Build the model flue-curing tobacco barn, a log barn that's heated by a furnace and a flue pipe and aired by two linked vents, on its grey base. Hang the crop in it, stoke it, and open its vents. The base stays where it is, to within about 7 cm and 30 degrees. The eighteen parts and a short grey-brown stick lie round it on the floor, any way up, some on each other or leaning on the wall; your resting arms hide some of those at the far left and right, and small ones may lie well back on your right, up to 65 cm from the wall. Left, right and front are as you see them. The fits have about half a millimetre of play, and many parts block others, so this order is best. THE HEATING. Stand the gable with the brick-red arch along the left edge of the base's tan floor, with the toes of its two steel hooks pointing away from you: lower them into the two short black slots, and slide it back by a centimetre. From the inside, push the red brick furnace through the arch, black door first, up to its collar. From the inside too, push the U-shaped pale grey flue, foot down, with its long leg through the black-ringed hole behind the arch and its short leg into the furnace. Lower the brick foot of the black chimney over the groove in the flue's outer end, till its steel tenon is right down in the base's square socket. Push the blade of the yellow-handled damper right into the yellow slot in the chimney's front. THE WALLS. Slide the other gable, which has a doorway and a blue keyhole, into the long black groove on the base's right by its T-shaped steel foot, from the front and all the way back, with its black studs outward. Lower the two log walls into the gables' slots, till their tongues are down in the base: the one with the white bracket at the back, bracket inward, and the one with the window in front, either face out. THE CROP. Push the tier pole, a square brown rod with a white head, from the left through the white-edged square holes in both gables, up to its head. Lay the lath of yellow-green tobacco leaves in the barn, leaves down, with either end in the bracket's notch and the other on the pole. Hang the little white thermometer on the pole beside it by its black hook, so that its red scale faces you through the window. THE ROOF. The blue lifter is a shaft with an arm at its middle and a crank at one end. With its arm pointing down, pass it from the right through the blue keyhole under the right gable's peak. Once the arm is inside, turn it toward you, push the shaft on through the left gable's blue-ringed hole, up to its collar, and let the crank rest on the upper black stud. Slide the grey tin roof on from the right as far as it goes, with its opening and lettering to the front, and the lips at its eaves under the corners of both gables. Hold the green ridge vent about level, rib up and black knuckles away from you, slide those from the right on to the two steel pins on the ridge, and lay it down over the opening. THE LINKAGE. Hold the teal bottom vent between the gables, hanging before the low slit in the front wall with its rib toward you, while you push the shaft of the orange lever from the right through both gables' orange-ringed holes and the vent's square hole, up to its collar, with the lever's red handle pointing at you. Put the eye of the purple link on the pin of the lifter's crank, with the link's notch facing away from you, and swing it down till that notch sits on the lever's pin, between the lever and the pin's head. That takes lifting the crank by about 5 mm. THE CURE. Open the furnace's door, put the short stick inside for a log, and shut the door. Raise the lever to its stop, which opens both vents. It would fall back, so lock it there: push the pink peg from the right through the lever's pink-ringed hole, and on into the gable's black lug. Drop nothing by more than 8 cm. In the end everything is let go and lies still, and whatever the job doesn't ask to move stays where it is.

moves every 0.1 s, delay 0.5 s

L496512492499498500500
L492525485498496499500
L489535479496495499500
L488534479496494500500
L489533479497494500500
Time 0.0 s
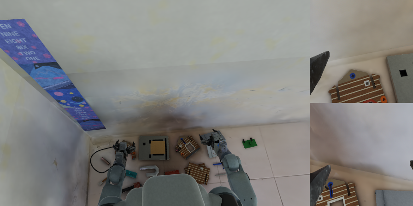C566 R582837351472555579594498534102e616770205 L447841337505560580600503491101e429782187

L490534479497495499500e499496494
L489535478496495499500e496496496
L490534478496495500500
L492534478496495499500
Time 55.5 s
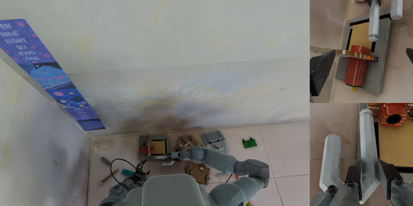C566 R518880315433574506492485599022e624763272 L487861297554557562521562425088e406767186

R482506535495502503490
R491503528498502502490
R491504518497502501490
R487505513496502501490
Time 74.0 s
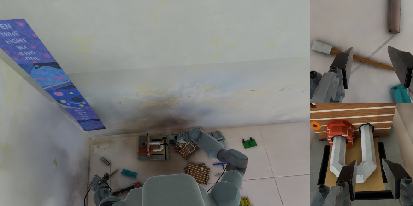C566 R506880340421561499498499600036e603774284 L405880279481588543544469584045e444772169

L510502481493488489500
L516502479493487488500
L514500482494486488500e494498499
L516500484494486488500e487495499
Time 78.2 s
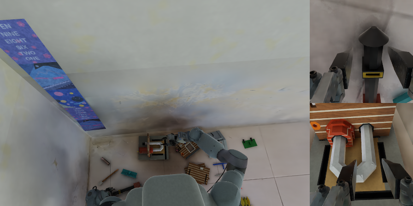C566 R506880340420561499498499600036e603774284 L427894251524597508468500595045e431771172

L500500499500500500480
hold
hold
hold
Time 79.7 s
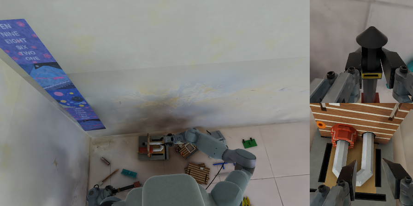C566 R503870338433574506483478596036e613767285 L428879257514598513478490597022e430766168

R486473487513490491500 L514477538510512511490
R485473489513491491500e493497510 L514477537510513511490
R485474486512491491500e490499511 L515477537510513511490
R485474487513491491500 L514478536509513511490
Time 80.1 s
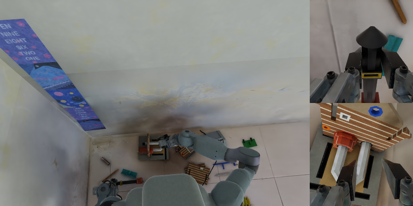C566 R499859336444581514468463587036e615762288 L431871270499597523500477597022e428765169

R490484491507494495500 L514478535509513510490
R494494492501497499500 L513478534509512511490
R501501498e500507494 L510486523506507506490
R501501498e500509492 L511486522506507506490
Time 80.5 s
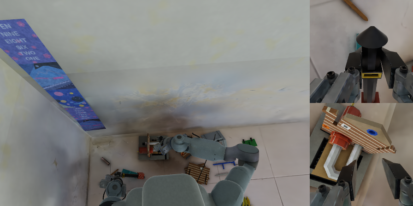C566 R495849333454585525452453574036e613760292 L435863284487592537522466591022e426768172

R500501498 L508481529508511510490
L509487522506508506490
L508487522506508506490
L508483528507510510490
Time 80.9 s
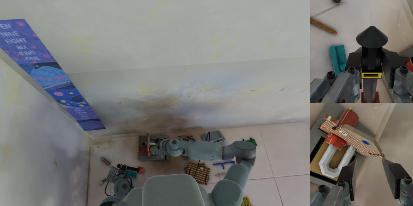C566 R493845331457586528446450568036e611759295 L440856296482585549541461583022e423771176

Re500510491 L507486522506507507490
Re500511490 L508486522506507507490
R498500499 L508483528507510510490
R499499500 L508487522505508506490
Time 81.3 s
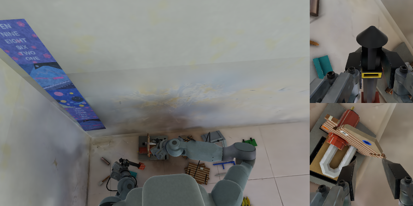C566 R492845331457586528446451568036e611761293 L442850304478578559555460573022e422773180

L507487521506508507490
Re500509491 L508482528508511511490
Re499511489 L508486521505508507490
L507486521505507507490
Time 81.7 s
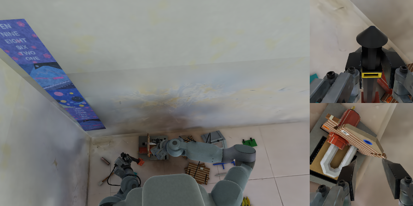C566 R492845331457586528446451568036e611763291 L445844314476569568569463562022e420775184

L508482528508510510490
L507486522506508506490
L508490520506508507490
Re499510490 L513486526508511511490e497506514
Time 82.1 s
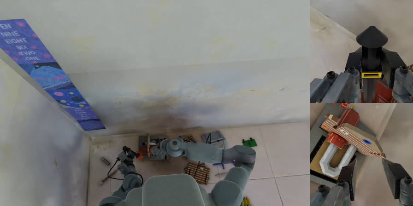C566 R493845331457586528446451568036e611764290 L448838323478561576580466550022e417778190

Re498511489 L518489527509512512490e499508517
L522494523509512512490
L528504516508512511490
L528509511507510510490
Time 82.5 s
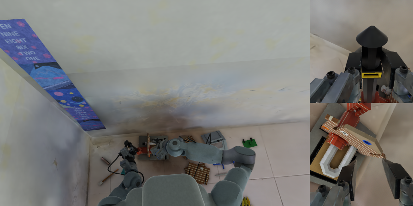C566 R492845331457586528446451568036e611766288 L451833331481551584589472537022e415779195

Re498509490 L523510507505507507490
Re498511489 L519509505504506505490
L515506504503505505490
L513506503503504504490
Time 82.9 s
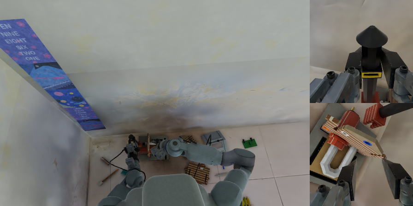C566 R492845331457586528446451568036e610768286 L460830340488537592597486518022e415782201

L511504503503503503490
L509503503502503502490
Re497510489 L508501503502502502490
Re497511488 L507500503502502502490
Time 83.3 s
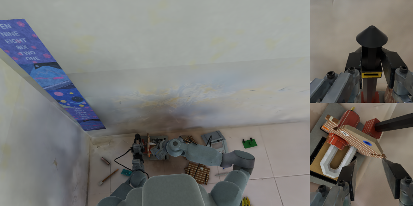C566 R492845330457586528446451568036e610769284 L468834341494531595599494508022e416784204

L507501503502502501490
L506501503502502502490
L505500503
L503498502
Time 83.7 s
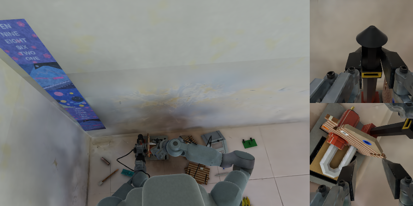C566 R493845331457586528446451568036e610770283 L472836342496528596600498504022e417786206

Re498506493 L501497502
Re498506494 L500497502
L500497502
L500497502
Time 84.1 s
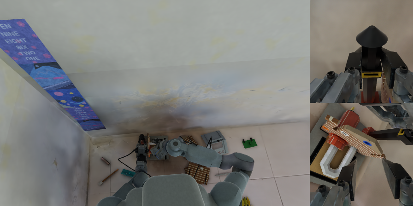C566 R492845331457586528446451568036e609772281 L474838342498527596600500502022e418786207

L500497502
L500498501
hold
hold
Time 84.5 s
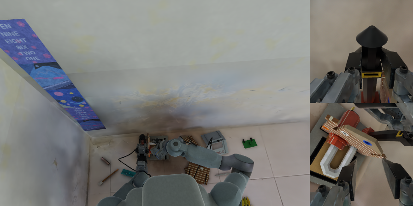C566 R492845331457586528446451568036e609773280 L475838342498527596600500502022e419787207

hold
L500500500498500500490
L500500499496500500490
hold
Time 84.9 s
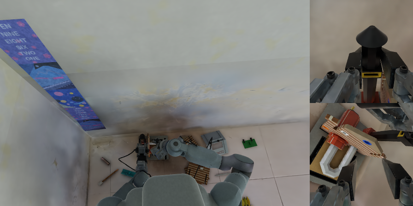C566 R492845331457586528446451568036e609773280 L475837342498526596600500502022e418787207

hold
L498502500
L498502499
L498502499
hold
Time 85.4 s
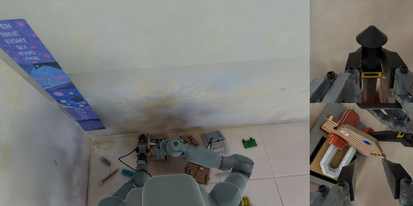C566 R492845331457586528446451568036e609773280 L475837342498529596600500502022e418786207

hold
hold
hold
hold
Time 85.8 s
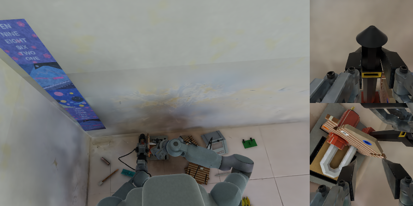C566 R492845331457586528446451568036e609773280 L475837342498529596600500502022e418786207

hold
L500503500
L500505500
L500507500
L501507501
L502507501
L502507501
L502504501
L502502501
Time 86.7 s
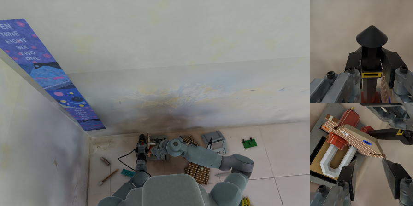C566 R492845331457586528446451568036e609773280 L474839342498530595600500502022e418786207

L502502500
L502502500
L502502500
L502502500
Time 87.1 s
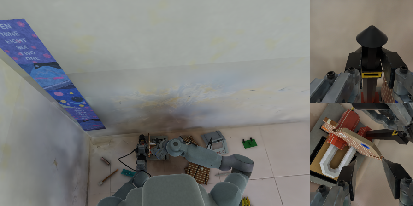C566 R492845331457586528446451568036e609773280 L474841342498529596600500502022e419787208

L501502499
L501501499
L501501499
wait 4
L499502500
L499505500
L500507500
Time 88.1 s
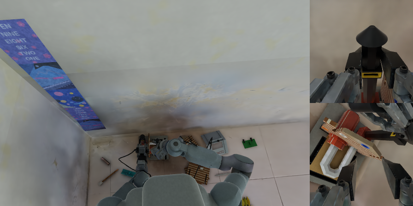C566 R492845331457586528446451568036e609773280 L475841342498530596600501502022e419787208

L500507501501500499490
L500505502
L500504502
L500503502
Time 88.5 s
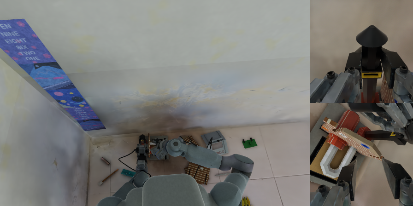C566 R492845331457586528446451568036e609773280 L474842342498529596600500502022e419787208

L500503501
hold
hold
L501498502
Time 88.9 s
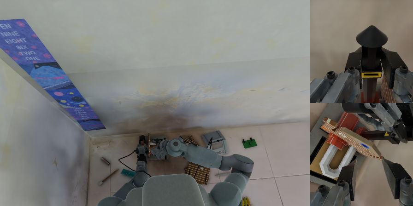C566 R492845331457586528446451568036e609773280 L474845342498529596600499502022e420788208

L501498502
L501498502
L501498501
L501498501
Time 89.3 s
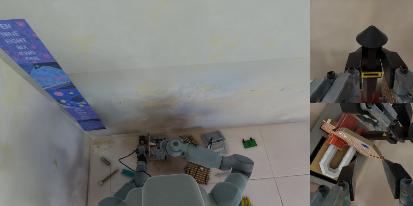C566 R492845331457586528446451568036e609773280 L474846342498529596600499502022e420788208

hold
L500501501
L500503501
L500505500
L501506499499501500490
L501505499
L500503499
L500502499
L500502499
L500502499
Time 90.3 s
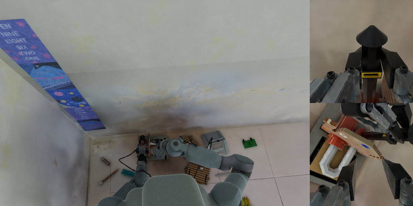C566 R492845331457586528446451568036e609773280 L474847343498529596600499502022e421788209

L500502499
L500502499
hold
hold
hold
L500501499500500500516
L500501499500500500515
L499501499500500500513
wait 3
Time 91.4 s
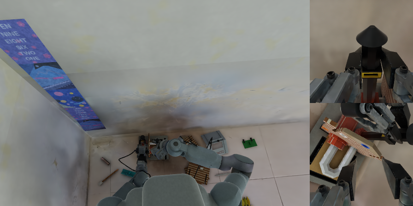C566 R492845331457586528446451568036e609773280 L475848343499529596600499501023e421788209

hold
hold
hold
hold
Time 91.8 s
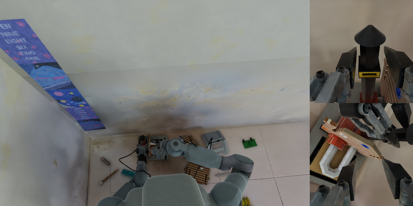C566 R492845331457586528446451568036e610773279 L475848342499529596600499501036e420788208

hold
R513507499499501497510 L500498494
R527514498498501493510 L500496488
R535518498498502492508 L502494485
R524513499499501494500e506501490 L503495490
R525514499499501494500e505503489 L504495489
R528516498498502494500 L503494487
R535518499498503492500 L503495484
R525513499498502494500 L503496489
R524513497498501494500 L503497495
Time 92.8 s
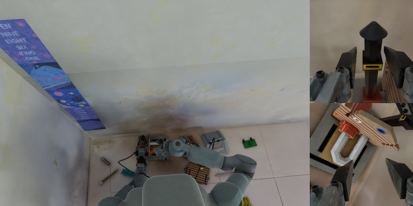C566 R503851330466590527443457570046e612772278 L474847338499529596600499501036e419786206

R530516498498501493500e505502490 L503498499
R536519498498502492500e505502488 L502498500
R525514498498502495500 L502499500
R525513499498501494500 L502499500
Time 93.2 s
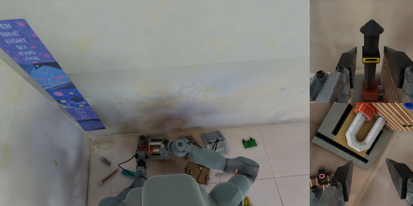C566 R514856330474593525441464573046e615772275 L474845333499529596600500501036e418785203

R530514499498502493500 L502499500
R535517499498502492500e504500492 L502499500
R526513498499501494500e502503491
R525514497498502494500
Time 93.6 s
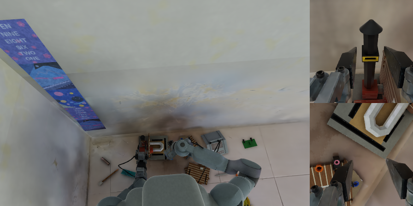C566 R525862328483596523440472574046e616771273 L474845333499529596600499501036e417784203

R530516498498502493500
R535518499498502492500
R526513498498501494500
R526513497498501494500
